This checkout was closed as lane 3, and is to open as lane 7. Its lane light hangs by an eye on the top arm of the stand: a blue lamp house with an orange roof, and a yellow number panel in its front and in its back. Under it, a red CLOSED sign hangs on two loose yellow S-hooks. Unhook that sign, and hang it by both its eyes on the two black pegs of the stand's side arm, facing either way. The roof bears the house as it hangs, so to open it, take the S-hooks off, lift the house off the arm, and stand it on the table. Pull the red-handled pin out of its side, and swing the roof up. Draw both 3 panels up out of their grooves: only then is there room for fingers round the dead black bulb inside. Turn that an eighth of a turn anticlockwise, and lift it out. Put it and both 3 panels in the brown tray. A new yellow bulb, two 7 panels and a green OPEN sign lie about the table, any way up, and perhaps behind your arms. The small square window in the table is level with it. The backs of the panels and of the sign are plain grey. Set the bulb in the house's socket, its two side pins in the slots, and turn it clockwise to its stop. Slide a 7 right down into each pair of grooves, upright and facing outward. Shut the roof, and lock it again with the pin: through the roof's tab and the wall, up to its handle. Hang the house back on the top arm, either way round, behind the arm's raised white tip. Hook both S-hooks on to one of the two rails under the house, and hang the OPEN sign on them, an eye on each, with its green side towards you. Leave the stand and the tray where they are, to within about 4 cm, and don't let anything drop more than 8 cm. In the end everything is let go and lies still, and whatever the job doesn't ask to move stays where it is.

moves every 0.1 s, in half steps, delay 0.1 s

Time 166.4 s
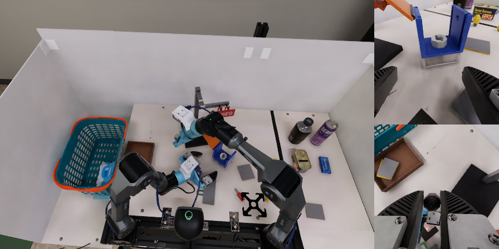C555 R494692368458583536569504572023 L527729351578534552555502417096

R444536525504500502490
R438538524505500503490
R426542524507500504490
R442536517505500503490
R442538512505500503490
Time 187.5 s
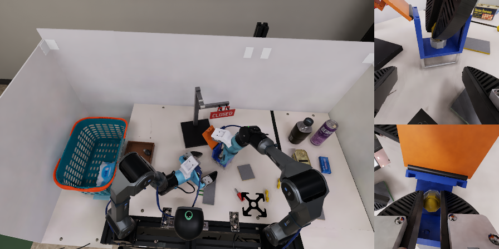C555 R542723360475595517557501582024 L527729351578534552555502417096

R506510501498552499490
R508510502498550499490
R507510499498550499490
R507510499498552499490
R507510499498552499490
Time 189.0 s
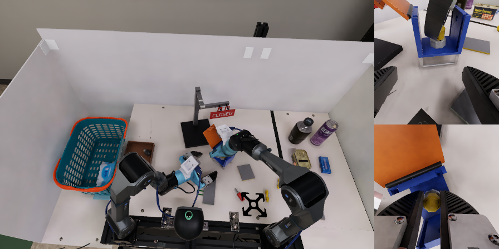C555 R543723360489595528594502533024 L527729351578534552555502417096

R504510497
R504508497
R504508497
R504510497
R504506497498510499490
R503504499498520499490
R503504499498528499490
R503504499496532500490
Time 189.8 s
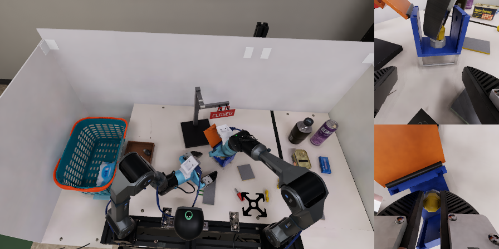C555 R543723361491595529596501527024 L527729351578534552555502417096

R501502498496528500490
R502502496496522500490
R502502496496512498490
R503502495496506498490
R503502495496504498514
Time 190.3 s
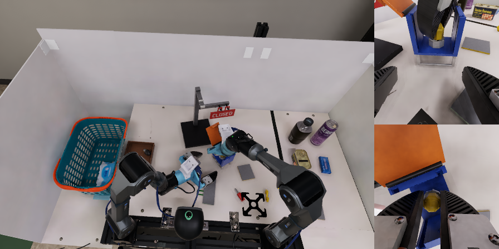C555 R543723361495595530599501513024 L527729351578534552555502417096

R502502496496502498508
R502502496496502498506
R502496496
R501494498
R500494500
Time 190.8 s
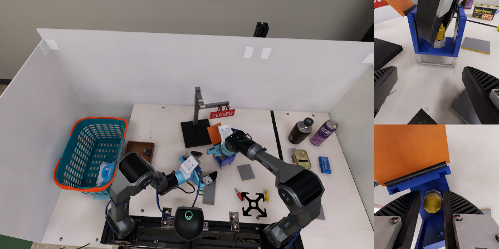C555 R543724360496596529599501511032 L527729351578534552555502417096

R499494502
R499494502
R498494504
R498494504
R498494504
R498496504
R499496502
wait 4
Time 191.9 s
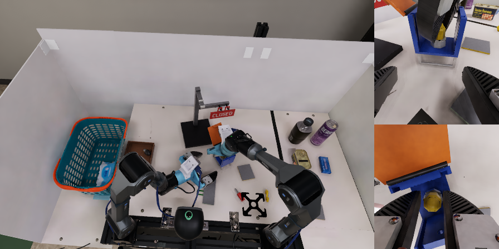C555 R543724360496596528599501511032 L527729351578534552555502417096

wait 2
R499476502 L467466485489494490460
R501450503504498500500 L436434471481488481460
R502424501515496501500 L425422474474482473460
R504410500526492502500 L431430484473480470460
R516420479521494502540 L459450510475480471471
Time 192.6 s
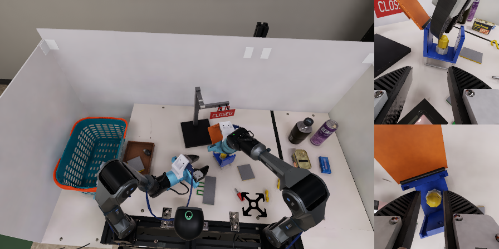C555 R543715361495594534599501512032 L518719349577531555561489421043

R529436459514500503540 L480464530478480473487
R534456448505502503535 L494472537482484475500
R538470436499504502515 L500470543486484475500
R542476429495506502505 L501468546486484475500
R543478423494508503500 L501470546486484475500
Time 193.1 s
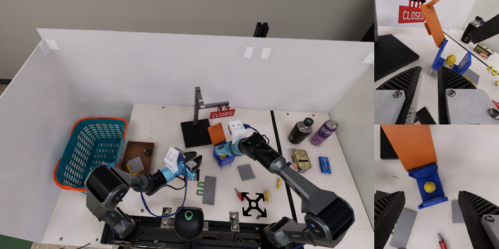C555 R548701353491589544599503514079 L515712355575525561566467433022

R532488440494506503500 L499476536488488480500
R532508447487504500500 L497464537486488475500
R539528451480502494500 L496448543484486467500
R546554463472500490500 L495430540481488458500
R548572478466498487500 L493416535483490455500
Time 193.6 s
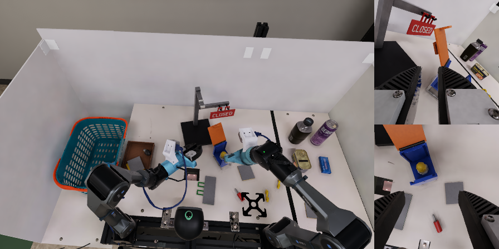C555 R555699342493592539599503511079 L514705363572518566565448444022

R532560490473498490500 L495434522488494467500
R529568497472496492500 L497460510496498482500
R529576504470496493500 L499482502498500495500
R532584508468496492500 L500490500
R524568506475496496500 L500490500
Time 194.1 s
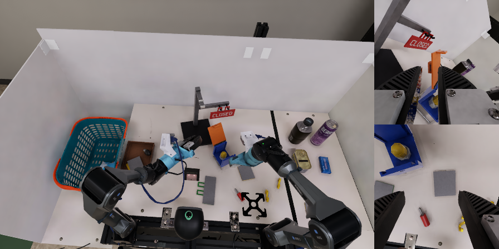C555 R563711342499598522599498513079 L513696367572511569557434451022

R520558504479496498500 L500490500
R519552503481498501500 L500488500
R517550502481498501500 L500490500
R515544501486500501500 L500496500
R512538499487500502500
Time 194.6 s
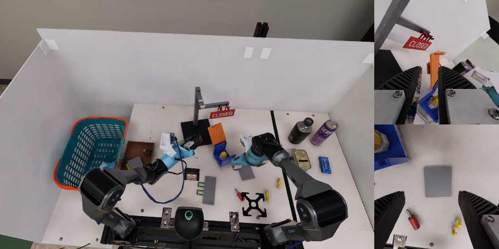C555 R567721342501600508599498516079 L513695367572510569557434450022

R510532498490500502500
R510530498490500502500
R508528497490500502500
R508528497490502502500
R508528497490502502500
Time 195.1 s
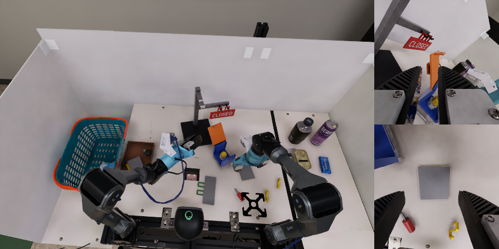C555 R569725343501600503598498517079 L513695367572510569557434450022

R505522498492502503500
R503516499494502503500
R500512500
R500510500
R500508500
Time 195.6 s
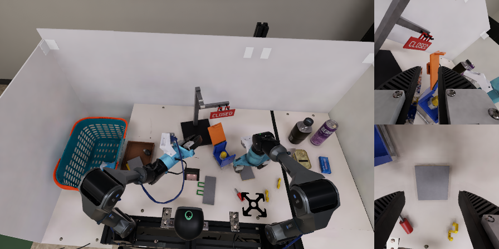C555 R570727342501600500598499518079 L513695367572510569557434450022

R500508500
R499506502
R499504502
hold
hold
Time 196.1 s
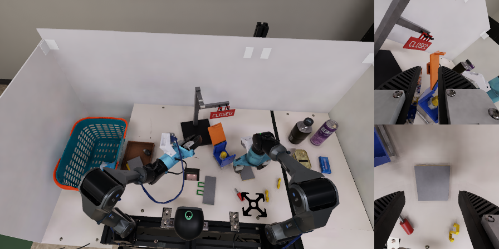C555 R570728342500600499599500517079 L513695367572510569557434450022

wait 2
R500516504501500498496
R498530508
R499530506
R500532500
R500530496
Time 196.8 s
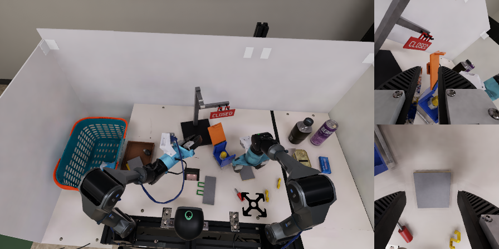C555 R570732344500600500599500516076 L513695367572510569557434450022

R500530496
R501522494
R501518494
R500518491
R500516491
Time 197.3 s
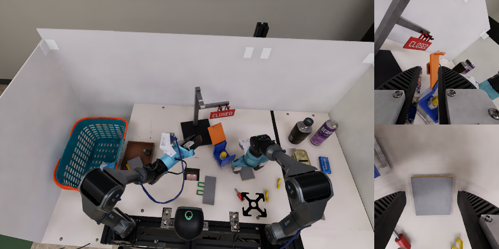C555 R570736345500600500599500516076 L513695367572510569557434450022

R500514491
R499514493
R500516491
R500518491
R500514491
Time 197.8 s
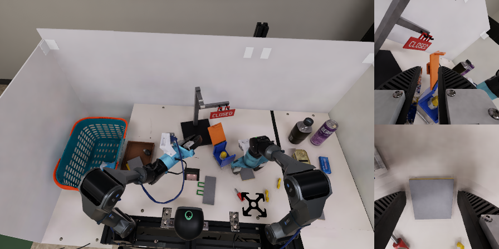C555 R570738345500600500599500516076 L513695367572510569557434450022

R500510491
R500510491498498499460
R500510491498498499460
R501510489496498498460
R499510488496498498460
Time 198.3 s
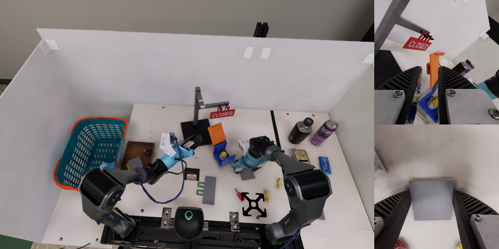C555 R570738345500600501599500516061 L513695367572510569557434450022

R501510489496498498460
R501510489498498499460
R501510489
R501510489
R501510489
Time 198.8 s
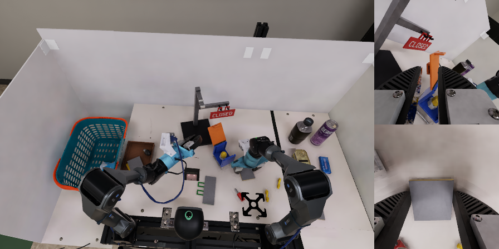C555 R570738345500600501599500516061 L513695367572510569557434450022

R501510489
R501510489
R501510489
R501510489
R501510489
R501510489
R501510489
R501510489
R501510489
R501510489
R503484490 L502496496
R503458490496500500490 L505494496
R513432493501508503490 L504496497
R520410504508516506490 L504496497
R522416509510518507490
R526418507511520508490
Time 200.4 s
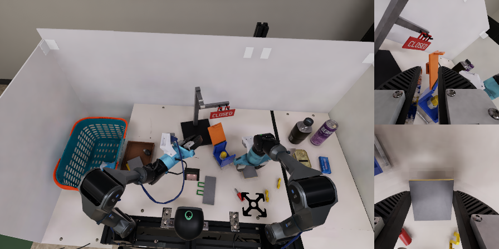C555 R572730345499600503599501512061 L514695367572510568556434450022

R529414501512522511490
R531410501514524512490
R515406510520524517490
R497406519524522519490
R490432515519516515490
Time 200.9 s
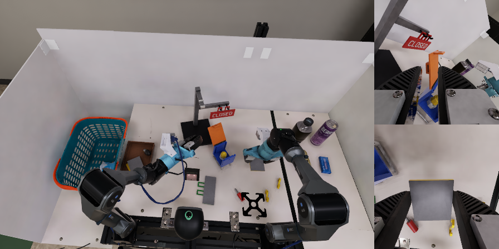C555 R576715347492599514600509497061 L514695367572510569557434450022

R469444524518512518490
R454448532518512521490
R449448537520510522490
R441446543522510523490
R431444545521508525490
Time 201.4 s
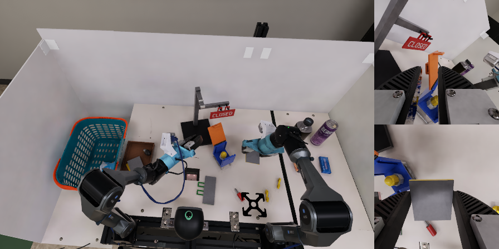C555 R570707353481595525597522489061 L514694367572510569557434450022

R425444549522508527490
R421442547521508529490
R420444544519508528490
R422444540518508530490
R423440539516508529490
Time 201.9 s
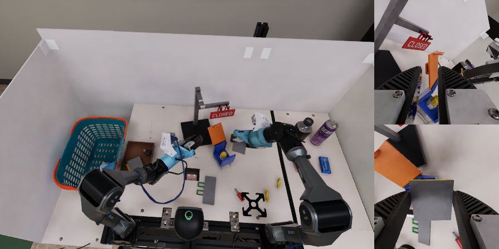C555 R556699361467587537591540488061 L514694367572510569557434450022

R425438535515508531490
R430440531515508528490
R448452522511506522490
R457456518509506518490
R460458515509504518490
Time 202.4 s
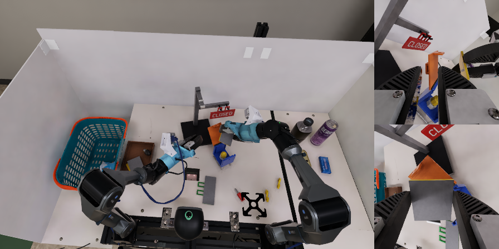C555 R543691367455577546582555486061 L514694367572510569557434450022

R464458513507504517490
R467460512508502515490
R472464510507502513490
R475468509506502510490
R477470508506502510490
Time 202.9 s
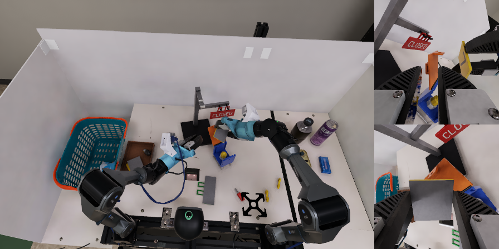C555 R537687369450572548577563486061 L514694367572510569557434450022

R478470507506502510490
R478468507506502510490
R481470506507502508490
R486474504505500507490
R491476504504500505490
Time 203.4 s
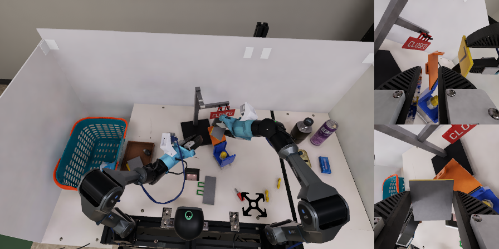C555 R534686370448569550574566485061 L514694367572510569557434450022

R492478503
R495480502
R496482500
R496486500
R496488498
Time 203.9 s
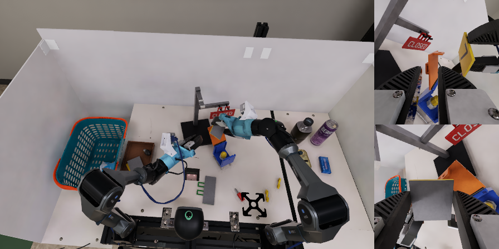C555 R534684370447568551573567486061 L514694367572510569557434450022

R496492498
R499494497
R499496497
R499496497
hold
hold
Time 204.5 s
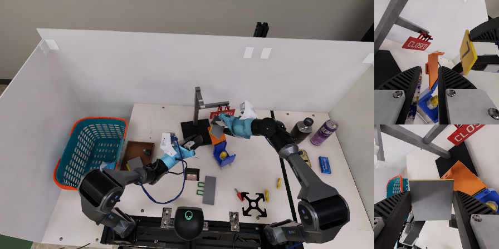C555 R533683370447567551573568486061 L514694367572510569557434450022

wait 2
L523476487
L548454473
L563438466
L566434465
L542460477
